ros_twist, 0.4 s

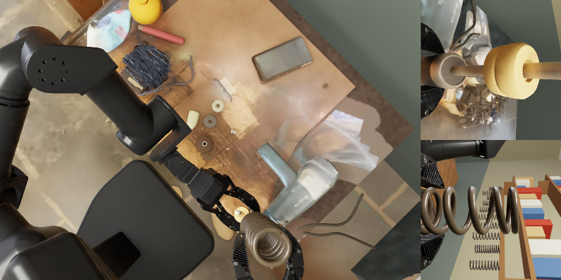R 344 -156 406, 54 84 0, 84 -54 0, 59. L 346 -165 120, 14 -91 -40, -99 -15 0, 37. Camera 347 -32 1061, 6 7 -100, 73 -68 0

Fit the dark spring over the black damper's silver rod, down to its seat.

right_twist: {linear: {x: -0.001, y: 0.001, z: 0.019}, angular: {x: 0.00, y: 0.00, z: 0.00}}
right_gripper: {position: 0.018}
left_twist: {linear: {x: 0.000, y: 0.000, z: -0.001}, angular: {x: 0.00, y: 0.00, z: 0.00}}
left_gripper: {position: 0.000}
